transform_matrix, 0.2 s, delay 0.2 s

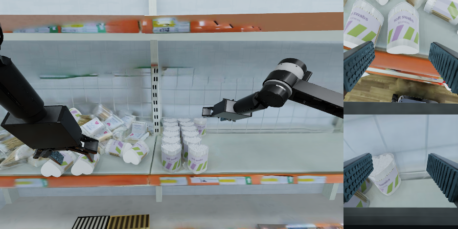R 764 -183 96, 89 13 -43, 5 -98 -20, 70. L 491 262 64, 58 10 -81, 16 -99 0, 71. Base. Camera 93 0 318, 95 -1 -30, -1 -100 0
right matrix: 0.452 0.049 0.891 0.764 -0.153 -0.979 0.131 -0.183 0.879 -0.196 -0.435 0.096; gripper: 0.070
left matrix: 0.799 0.160 0.580 0.491 0.128 -0.987 0.096 0.262 0.588 -0.003 -0.809 0.064; gripper: 0.071
base: 0.000 0.000 0.000

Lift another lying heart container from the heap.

right matrix: 0.578 -0.040 0.815 0.702 -0.404 -0.882 0.243 -0.225 0.710 -0.469 -0.526 0.114; gripper: 0.073
left matrix: 0.798 0.160 0.580 0.491 0.128 -0.987 0.096 0.262 0.588 -0.003 -0.809 0.065; gripper: 0.073
